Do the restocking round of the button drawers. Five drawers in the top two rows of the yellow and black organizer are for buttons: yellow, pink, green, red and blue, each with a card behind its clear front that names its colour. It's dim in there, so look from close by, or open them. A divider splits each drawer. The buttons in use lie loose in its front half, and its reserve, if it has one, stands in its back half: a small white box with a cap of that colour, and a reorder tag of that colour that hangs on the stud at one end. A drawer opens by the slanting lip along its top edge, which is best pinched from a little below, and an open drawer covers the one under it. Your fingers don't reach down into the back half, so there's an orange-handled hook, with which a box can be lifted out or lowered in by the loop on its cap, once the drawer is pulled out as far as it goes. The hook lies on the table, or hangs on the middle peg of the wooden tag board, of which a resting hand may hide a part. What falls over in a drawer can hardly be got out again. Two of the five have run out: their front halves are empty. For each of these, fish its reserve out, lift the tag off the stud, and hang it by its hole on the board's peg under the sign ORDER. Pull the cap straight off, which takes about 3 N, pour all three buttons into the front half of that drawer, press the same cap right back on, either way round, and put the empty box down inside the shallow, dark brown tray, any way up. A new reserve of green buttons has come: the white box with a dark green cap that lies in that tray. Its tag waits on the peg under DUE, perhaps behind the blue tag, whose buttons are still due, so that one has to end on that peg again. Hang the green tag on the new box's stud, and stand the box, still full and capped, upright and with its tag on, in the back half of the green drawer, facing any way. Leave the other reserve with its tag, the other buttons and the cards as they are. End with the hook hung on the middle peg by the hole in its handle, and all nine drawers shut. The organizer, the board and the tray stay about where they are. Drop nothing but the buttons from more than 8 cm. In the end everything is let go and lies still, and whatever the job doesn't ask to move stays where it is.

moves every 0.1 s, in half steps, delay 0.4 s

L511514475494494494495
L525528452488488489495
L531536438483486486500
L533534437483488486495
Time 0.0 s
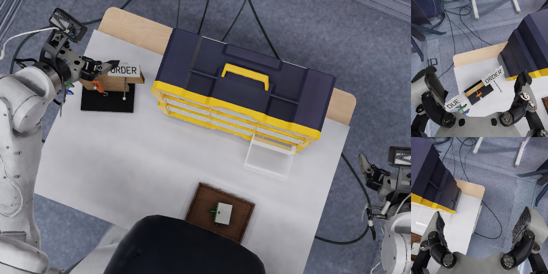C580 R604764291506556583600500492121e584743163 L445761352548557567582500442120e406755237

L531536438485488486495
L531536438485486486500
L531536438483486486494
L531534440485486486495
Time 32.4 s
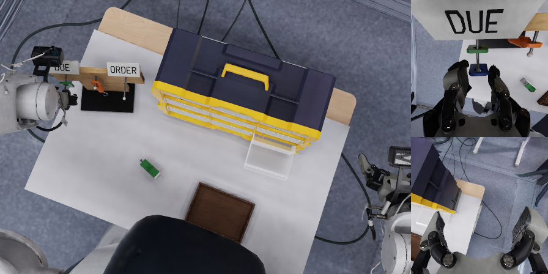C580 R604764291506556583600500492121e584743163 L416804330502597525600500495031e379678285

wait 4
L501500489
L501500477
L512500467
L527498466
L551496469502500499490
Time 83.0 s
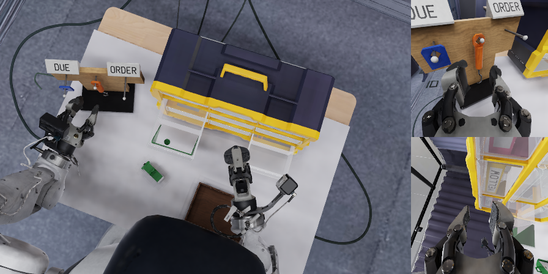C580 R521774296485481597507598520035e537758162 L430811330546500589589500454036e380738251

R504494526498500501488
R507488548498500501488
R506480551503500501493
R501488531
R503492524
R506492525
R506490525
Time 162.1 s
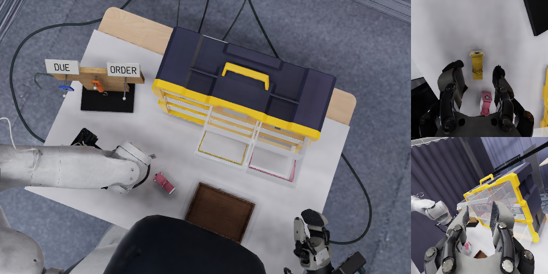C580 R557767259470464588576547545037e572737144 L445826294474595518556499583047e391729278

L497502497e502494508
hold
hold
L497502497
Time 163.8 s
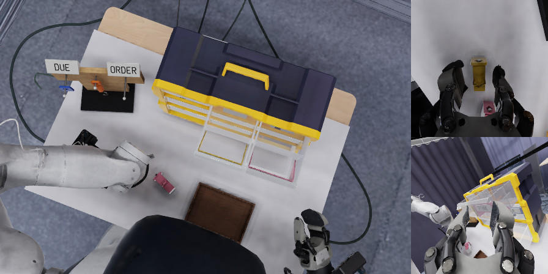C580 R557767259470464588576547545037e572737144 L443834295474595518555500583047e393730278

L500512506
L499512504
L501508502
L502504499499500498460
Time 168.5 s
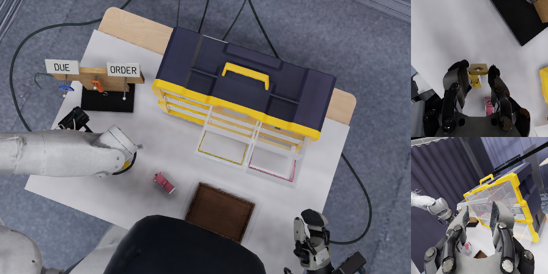C580 R557767259470464588576547545037e572737144 L439821304477595522570501572031e386719282

L526470523501534502490
L531468526500534500490e516456531
L536462535502534499490e528442542
L541456544503536501490
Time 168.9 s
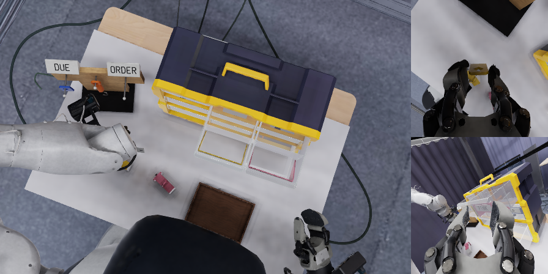C580 R557767259470464588576547545037e572737144 L444815309483595528588501548031e387713286

L529468539503524501490
L512482532503512501490
L503492522501506502490e524464522
L506494519e528462523
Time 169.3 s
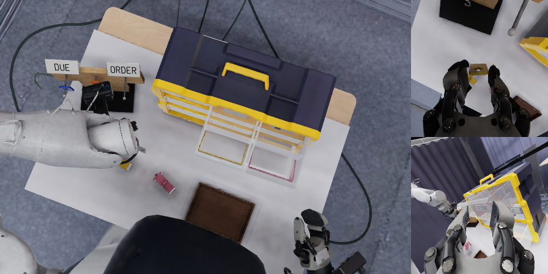C580 R557767259470464588576547545037e572737144 L449810313490595530596502528031e390706291

L504494520503506501490
L503496516
L504496513500504500490
L507496515e526466515
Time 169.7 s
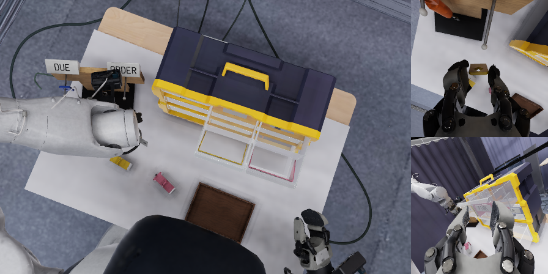C580 R557767259470464588576547545037e572737144 L453805320493594532599502516031e394698296

L504496511e531462518
L499494511
L499498504
hold
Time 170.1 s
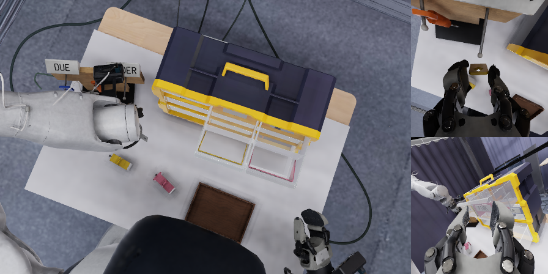C580 R557767259470464588576547545037e572737144 L454804323494594532599502513031e397694297

hold
hold
hold
L500500506
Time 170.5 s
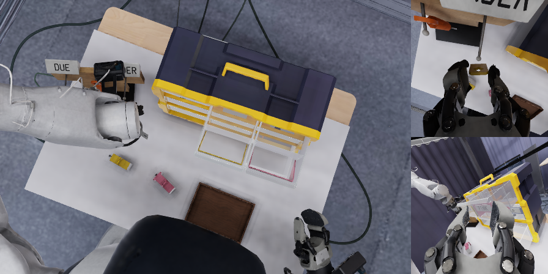C580 R557767259470464588576547545037e572737144 L454804324494594533599502512031e400690299

L499500511
L499500515e519476508
L499500515e526470510
L495496518
L497498516
L499500515
L499500515e521478506
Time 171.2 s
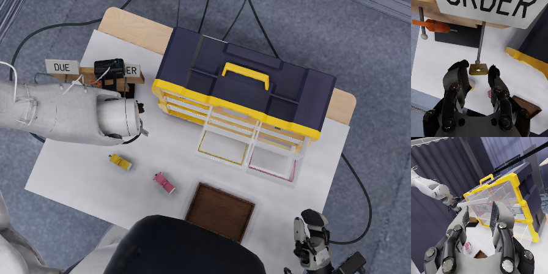C580 R557767259470464588576547545037e572737144 L454804325494594532599502513031e402688300

L500500519e528474508
L500498525
L500498521
L500498515
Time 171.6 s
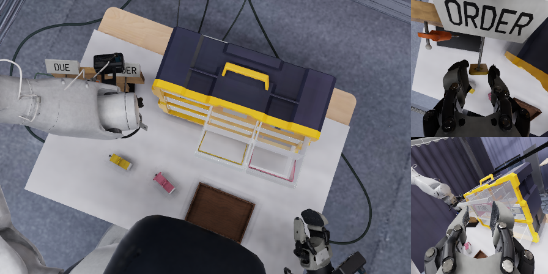C580 R557767259470464588576547545037e572737144 L454804329494594533599502513031e404686301

L500500513
L500500515e520484504
L500500515e525482505
L499500511
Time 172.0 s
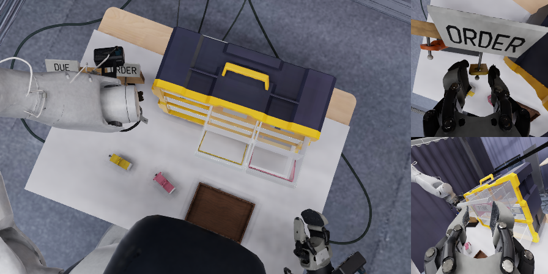C580 R557767259470464588576547545037e572737144 L454804333494594533599502513031e408682302

L499506503
L499506498
L499504496
L499504496
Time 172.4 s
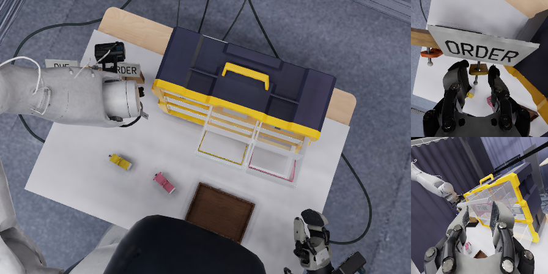C580 R557767259470464588576547545037e572737144 L454804336494594533599502512031e411681303

L499504496
L499504496
L499502496
L499502496
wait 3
L499502498500502500515
L499502498500502500515
L499502498498500501512
hold
hold
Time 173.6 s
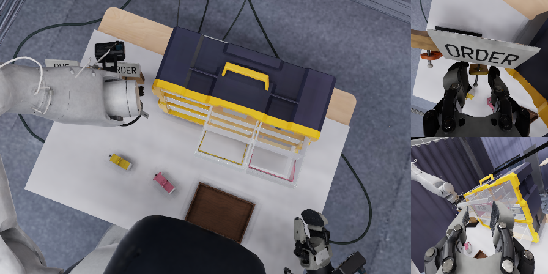C580 R557767259470464588576547545037e572737144 L454804336494594533599502512031e412681303

hold
hold
hold
hold
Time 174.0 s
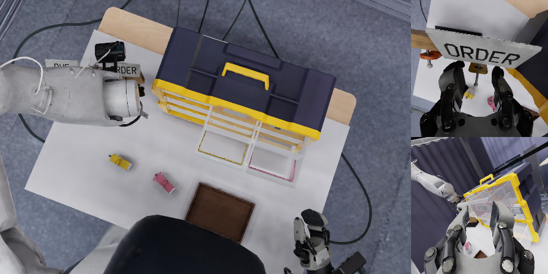C580 R557767259470464588576547545037e572737144 L454804336494594533599502512044e412681303

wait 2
L501474491
L503450484
L510460465501492497500
L512482444501482497500
L513508429499480498500e512508505
L515522428499480498500e526516509
L514522437499484498500
L520526437497484499500
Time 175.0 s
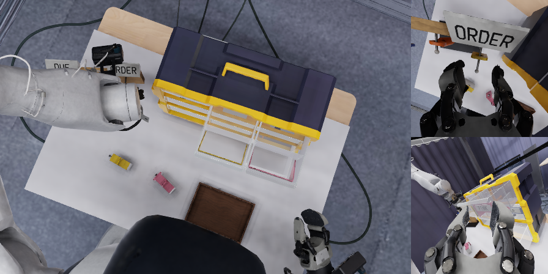C580 R557767259470464588576547545037e572737144 L454798332492594533599503515044e409677302

L526528437499482498500
L527528441499484498500
L525530442497484499500
L530532442499484498500
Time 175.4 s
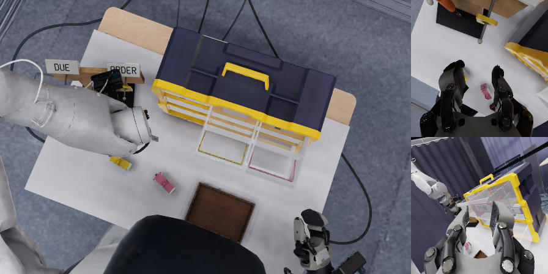C580 R557767259470464588576547545037e572737144 L457802317488594531595502532044e413682303

L531530444499486498500
L530530442499484498500
L531532444500482500500
L529532445500484500500
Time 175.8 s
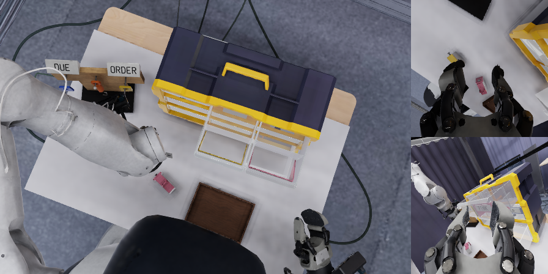C580 R557767259470464588576547545037e572737144 L461807307485595529590501543044e419689304

L529532447499484498500
L525530448499484498500
L523526455499486498500
L517518467500490500500
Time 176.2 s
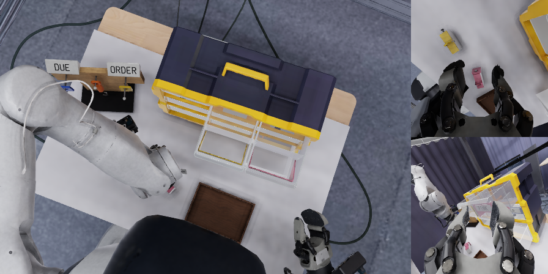C580 R557767259470464588576547545037e572737144 L467813295482595527584501554044e427698304

L509520482500492500500
L504524492
L501524496
L499520496500498500500
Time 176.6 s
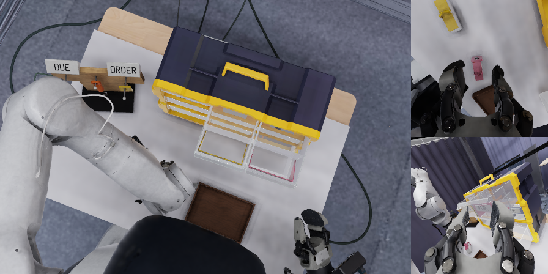C580 R557767259470464588576547545037e572737144 L473819284480595524577500564044e434708301

L499518496
L499516498500496500500e514504498
L499514498e514502498
L501512502
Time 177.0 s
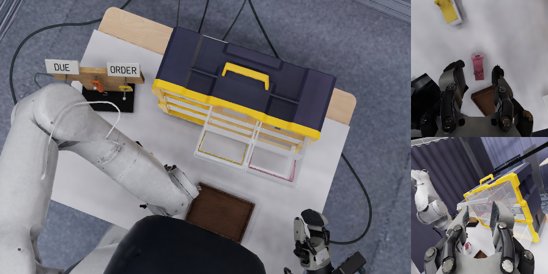C580 R557767259470464588576547545037e572737144 L474823282479595523575500566044e436711300

L501510502
L500506500
hold
hold
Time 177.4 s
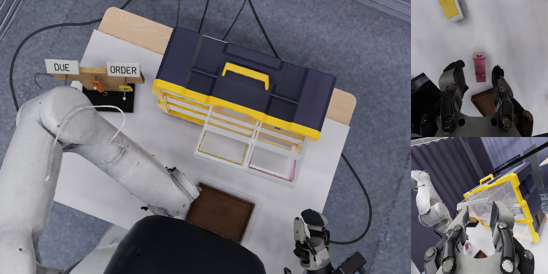C580 R557767259470464588576547545037e572737144 L473827281479595522574501567044e438713299

hold
hold
L497518503
L495534504
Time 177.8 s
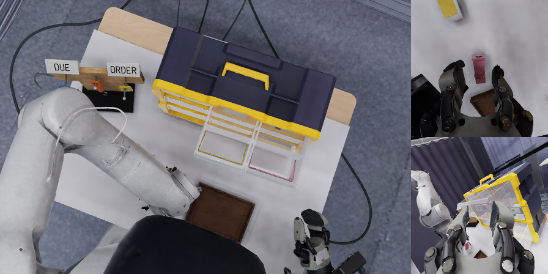C580 R557767259470464588576547545037e572737144 L474828281479595522574501567044e438714299

L492536502
L496528501
L496522501
L496518501
L496516501
L498514501
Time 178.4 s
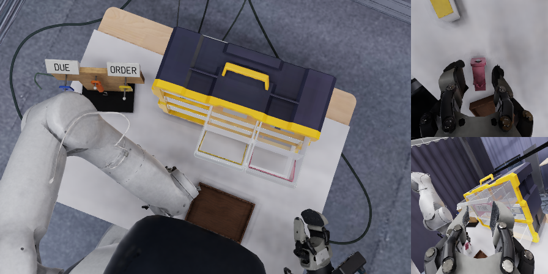C580 R557767259470464588576547545037e572737144 L473833282479595523574500567044e439716297

L497514499
L497514499
L498510501
L498504501500500500460
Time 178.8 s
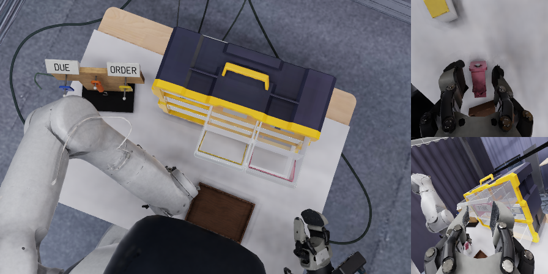C580 R557767259470464588576547545037e572737144 L473837282479595523574500568044e440718296

L498500501500500500460
L497500499500500500469
L497500499500500500470
L498500501500498500470
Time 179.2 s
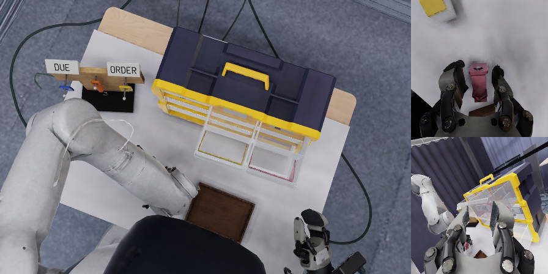C580 R557767259470464588576547545037e572737144 L473839282479595523574500568044e440720295

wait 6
L500496500
L500494500
L502492499
L503490503
L500494506
L498496507
L494498508
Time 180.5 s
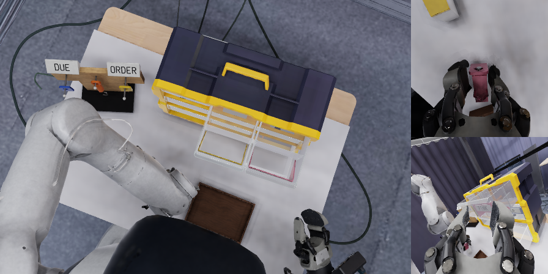C580 R557767259470464588576547545037e572737144 L472839282479595522573500568031e440720295

L493498511
L490498514
L490498514
L491498511
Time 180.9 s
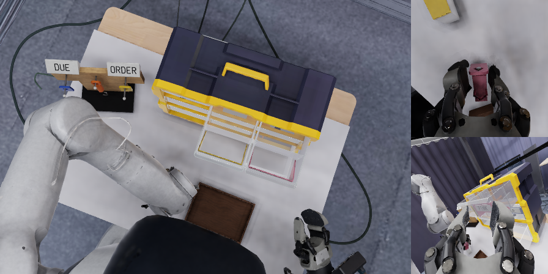C580 R557767259470464588576547545037e572737144 L472838282479595522573500568031e439719296

L494498508
L499498503
hold
hold
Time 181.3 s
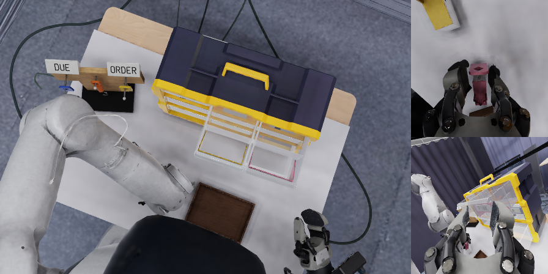C580 R557767259470464588576547545037e572737144 L470838284479595522573500569031e438718297

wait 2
L496464508500504500490
L490430514
L486428530500512500490
L487440538500522500490
L479452547502530499490
